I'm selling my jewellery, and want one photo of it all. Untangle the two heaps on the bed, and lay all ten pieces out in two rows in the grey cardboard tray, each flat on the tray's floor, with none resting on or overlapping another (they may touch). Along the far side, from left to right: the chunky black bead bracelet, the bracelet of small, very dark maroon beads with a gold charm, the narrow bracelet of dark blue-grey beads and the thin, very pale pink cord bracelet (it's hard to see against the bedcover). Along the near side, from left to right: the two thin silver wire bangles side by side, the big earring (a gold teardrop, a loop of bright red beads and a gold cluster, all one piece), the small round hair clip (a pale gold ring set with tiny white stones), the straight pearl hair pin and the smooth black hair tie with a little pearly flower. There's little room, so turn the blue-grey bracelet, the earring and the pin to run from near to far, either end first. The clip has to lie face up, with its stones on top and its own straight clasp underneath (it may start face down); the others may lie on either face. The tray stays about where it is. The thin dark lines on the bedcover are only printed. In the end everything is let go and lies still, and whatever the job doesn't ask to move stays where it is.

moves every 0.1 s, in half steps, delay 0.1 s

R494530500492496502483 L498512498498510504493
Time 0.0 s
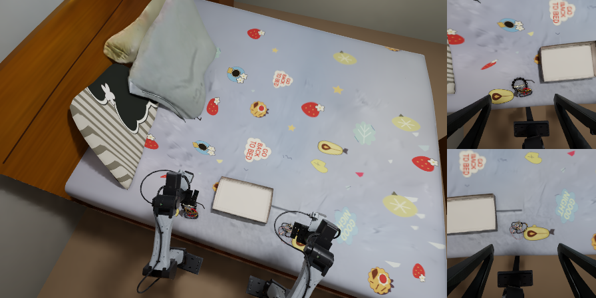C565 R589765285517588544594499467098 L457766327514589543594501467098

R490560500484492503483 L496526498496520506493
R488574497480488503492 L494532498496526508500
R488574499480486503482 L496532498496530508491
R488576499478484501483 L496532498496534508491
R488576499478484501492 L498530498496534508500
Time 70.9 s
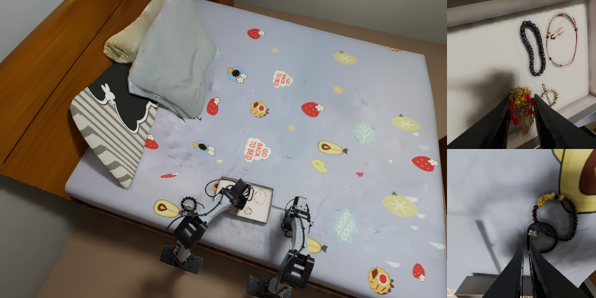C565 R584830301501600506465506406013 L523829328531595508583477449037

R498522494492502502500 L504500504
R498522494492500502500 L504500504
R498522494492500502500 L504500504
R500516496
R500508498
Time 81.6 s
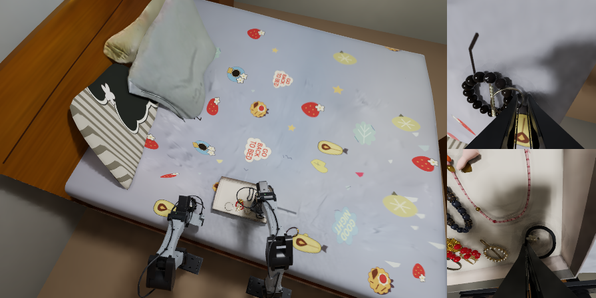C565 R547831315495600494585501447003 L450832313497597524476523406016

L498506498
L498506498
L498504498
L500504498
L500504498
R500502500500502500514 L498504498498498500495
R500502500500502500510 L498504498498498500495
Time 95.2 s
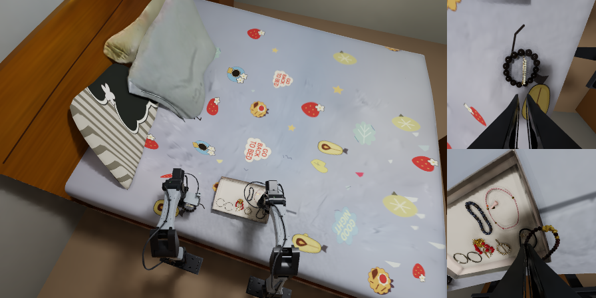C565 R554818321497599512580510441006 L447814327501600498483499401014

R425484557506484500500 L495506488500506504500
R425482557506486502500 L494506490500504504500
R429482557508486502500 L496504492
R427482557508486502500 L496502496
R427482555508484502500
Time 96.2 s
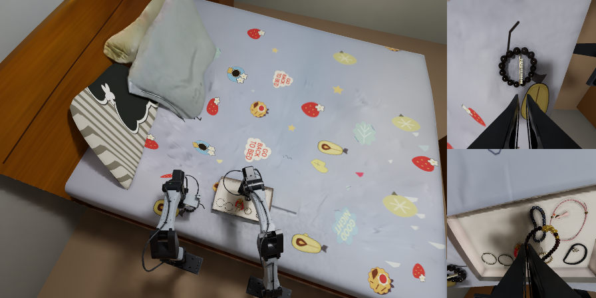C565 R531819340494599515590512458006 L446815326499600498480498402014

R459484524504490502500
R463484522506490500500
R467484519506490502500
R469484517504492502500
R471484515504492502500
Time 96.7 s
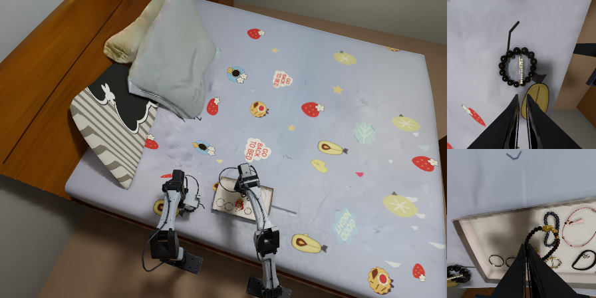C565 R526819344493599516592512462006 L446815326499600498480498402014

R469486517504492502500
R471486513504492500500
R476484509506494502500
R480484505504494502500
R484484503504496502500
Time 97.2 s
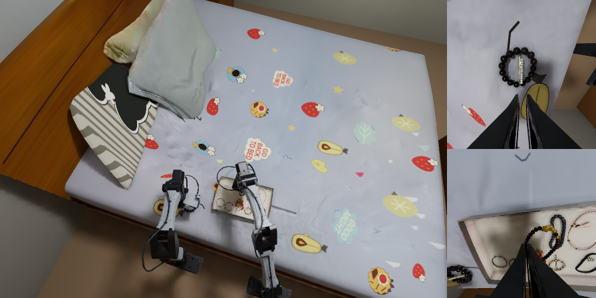C565 R524819346493599516592512464006 L446815326499600498480498402014

R484484503504496502500
R484484503504496502500
R486486503
R490490502
R496496500
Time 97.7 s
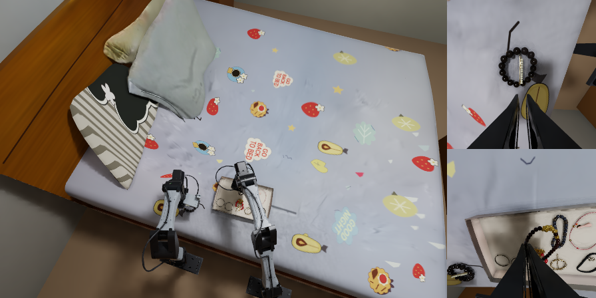C565 R522817346493598517593513465006 L446815326499600498480498402014

hold
hold
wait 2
R504522502498500498500 L512518497502504500500
R508542502 L524538495506506498500
R508540502 L533550489504508498504
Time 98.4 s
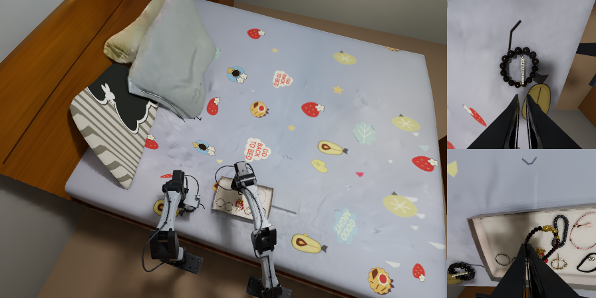C565 R522817347492598518593514466006 L446817326499600501480500402014

R508534490492500498500 L533546485502508498500
R508518492494502498500 L527532489
R508514494 L516516493
R508512494 L510506496
R508510494 L508502498
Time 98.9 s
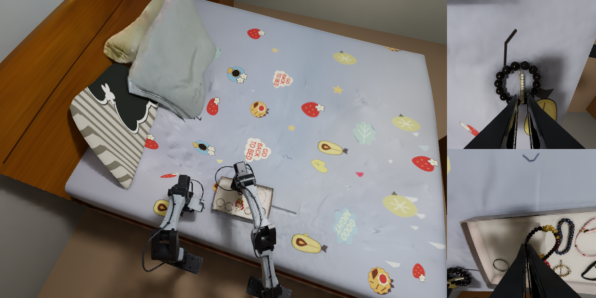C565 R522821347492598517593513466006 L450824325500600503475502403017

R506508494 L506500498
R506508494 L506500498
R504508494 L506500498
R504514496 L506510498
R502522498 L504520500
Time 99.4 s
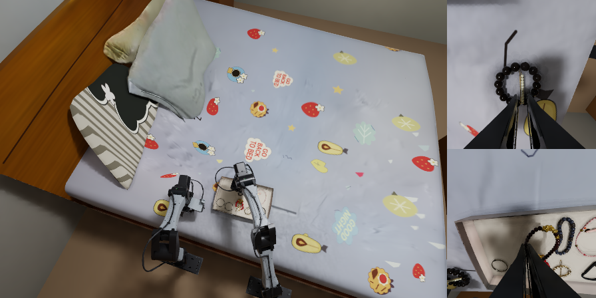C565 R522822346493599516593512466006 L451824325500600503475503403017

R500522502 L504524498
R500516502 L504524498
R500508504 L502524496
R500506504 L502526496
R500506504 L502528494494500500500
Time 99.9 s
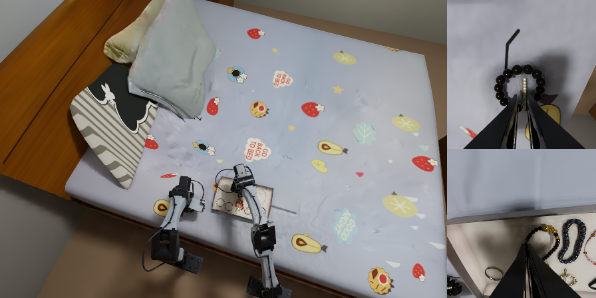C565 R522828346493599514593511466006 L451827325500600505476505403017

R500508504 L502528496492500500500
R500502502 L502526494492500500500
R500496502 L502522494492500500500
R500496502 L500518494494500500500
R500494502 L500516494494500500500
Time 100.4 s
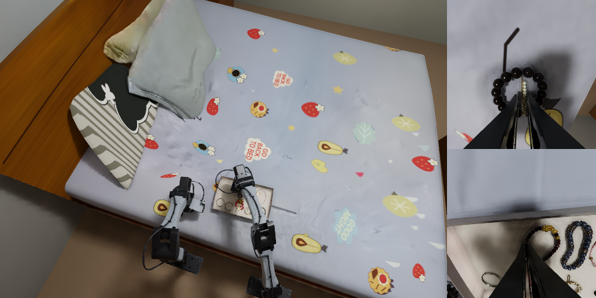C565 R522831346493599514593511466006 L451829325500600505476505403017

R500492502 L500516494494500500500
R500492502 L500514496494500500500
R500492502 L502512496494500500500
R500492502 L502510496
R500490502 L502506498
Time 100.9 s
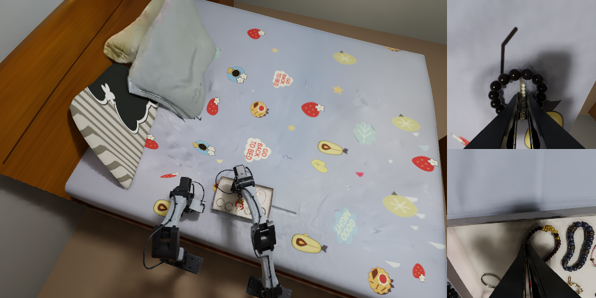C565 R522831346493599515593512466006 L451830325500600504476503403017

R502490502
R500490502
R500492502
R500492502
R500492502
R500492502
R500492502
R500492502
R500492502
R500492502
R500492502
R500492502
R500494502
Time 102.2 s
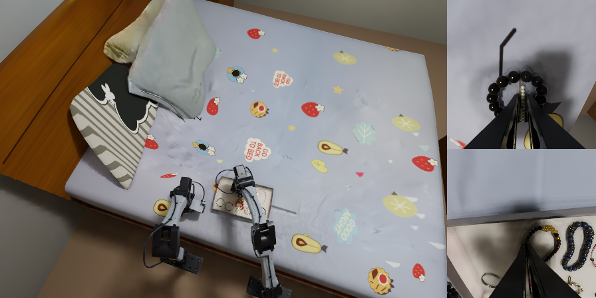C565 R522831346493599515593512466006 L452831325500600503476503403017

R500496500
hold
hold
hold
hold
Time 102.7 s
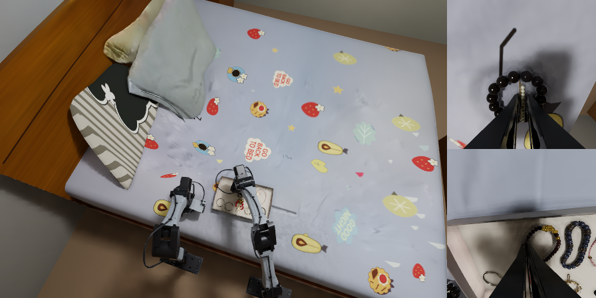C565 R522830346493599516593512466006 L452831325500600503476503403017

hold
R502502500500500500514 L500500502500500500495
R502502500500500500510 L500500502500500500495
R500500500500500500505 L500500502500500500493
L500498502500500500495
L500498502500500500495
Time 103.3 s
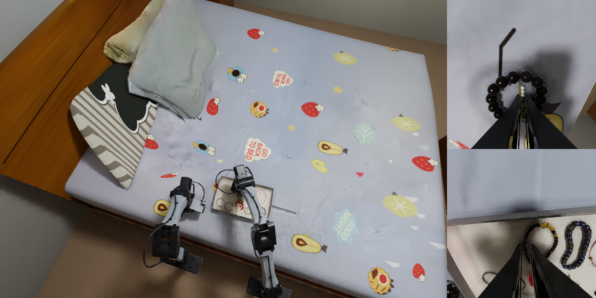C565 R522830346493599515593512466016 L452831325500600502476502403009

L500498502502500500495
L500498504502500498495
L500498502500500500495
L500498502500500500495
L498498502502500500506
L498498504
hold
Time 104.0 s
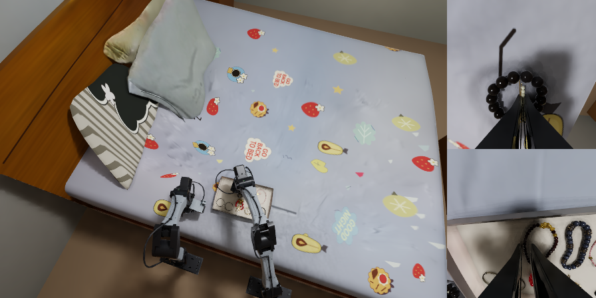C565 R522830346493599515593512466016 L452831325500600502476502403006

hold
R498490508504500500500 L499490512504500500500
R497482514506500502500 L501484522508500498500
R497466514506500502500 L495470522506500498500
R497450514506500502500 L489462516
R498414510504498500500 L494440510504492498500
R500388506500498500500 L494424504506482496500
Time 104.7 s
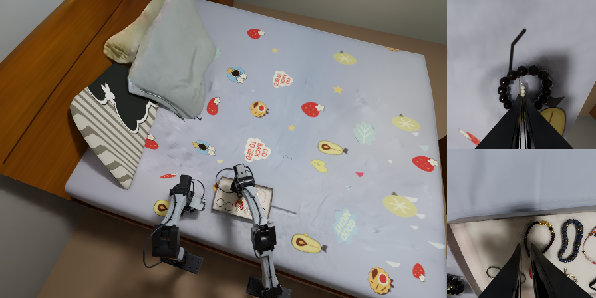C565 R522825346493599515593512466016 L451827327501600504476504403006

R520408503500498500500 L510426506510472494500
R540462498498498498500 L524436507512464493500
R555514483486498495500 L530454501508464492500
R571522471484498493500 L548470496504464492500
R578518462488496495500 L562478495506464492500
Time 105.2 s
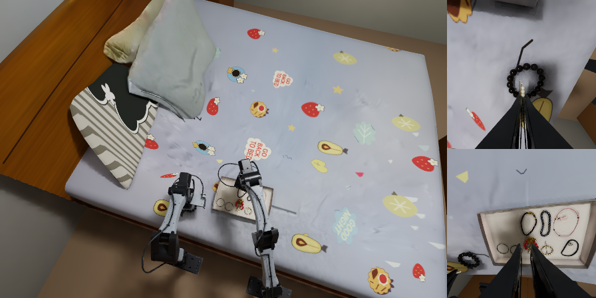C565 R528806343494599515593511465016 L454818327502600506492506401006

R580504460492494496500 L572480495506462492500
R582494458494492498500 L572484493506458490500
R580500458494492498500 L570486495506456490500
R578510458492492498500 L570486497506456490500
R576514455492492498500 L568488497506456492500
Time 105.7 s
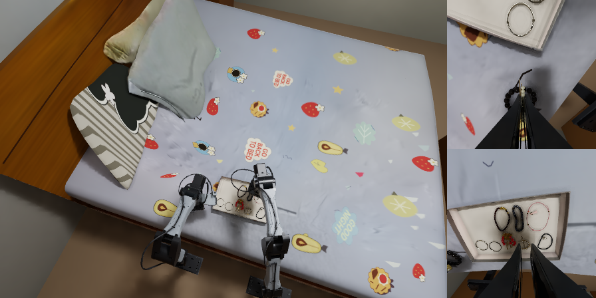C565 R544806335496599510593507463016 L469817325505600507511507401006

R576512455492492498500 L568488499506456492500
R576510455492492498500 L568492501506456492500
R578510458492492498500 L566496501504456494500
R578510458492490498500 L564500501502456496500
R578512456492490498500 L564500503504456496500
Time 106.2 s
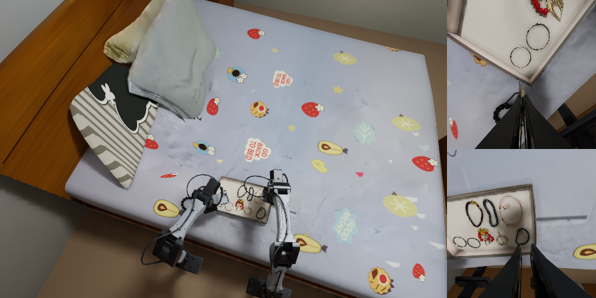C565 R560807325497600505593505463016 L484816322509599510532507406006

R578512456492490498500 L562498505506456496500
R580512456492490498500 L562498505506456498500
R580512456492490498500 L560498505506454498500
R580512454492490498500 L562500505506454498500
R578512452492490498500 L562500507506454498500
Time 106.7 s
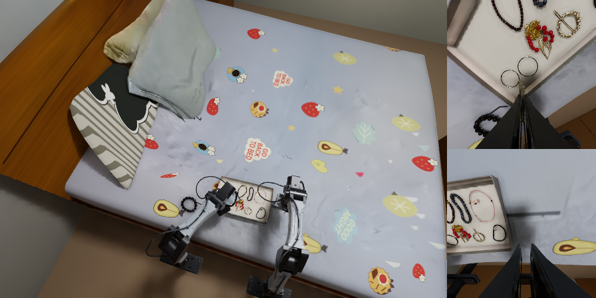C565 R576807316498600502593503463016 L499817320510599512552505415006

R578512452492490498500 L562500507508456498500
R552510466492490498500 L568500507508454498500
R527510481494490500500 L574500507508450496500
R506512490494492500500 L558498509508456498500
R500512492494494502500 L558500507508456498500
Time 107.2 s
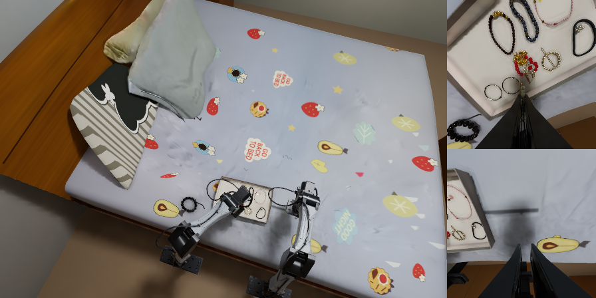C565 R587807310499600500594501465016 L514817319510598515570504429006

R500510492494494502500 L564500507508454498500
R500510494496496502500 L554500506508460500500
R502510496 L554502504508458500500
R502510496 L550500506508458502500
R502506496 L552500506510460500500
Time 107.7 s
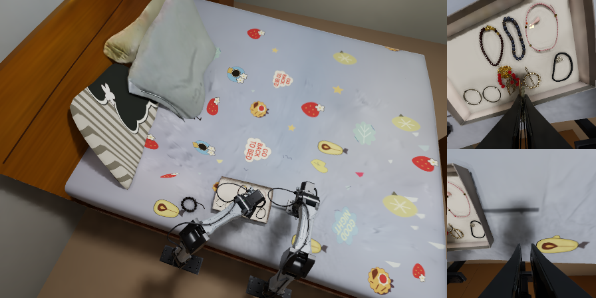C565 R587808310499600499594500467016 L528818318509598518585502447006

R502506498 L534502510510470500500
R502506500 L524502509508474502500
R500506500 L520500511508476504500
R500504500 L524500509510478502500
R500504500 L520502507510482504500
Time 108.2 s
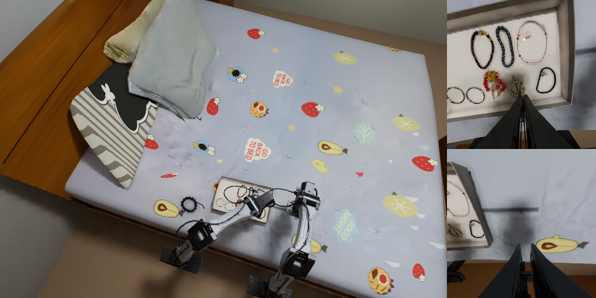C565 R588808309499600499594500467016 L537818317508598520592500461006

L516502509508484504500
L514502511508486504500
L512502511508486504500
L512502509508488504500
L510502506508488504500
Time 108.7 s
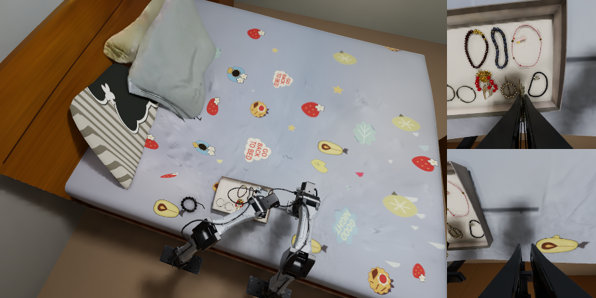C565 R588808309499600499594500467016 L542818317507597521595500468006

L504502508508492504500
L498502508508494506500
L496502510508496506500
L496502510508496506500
L496504510508498506500
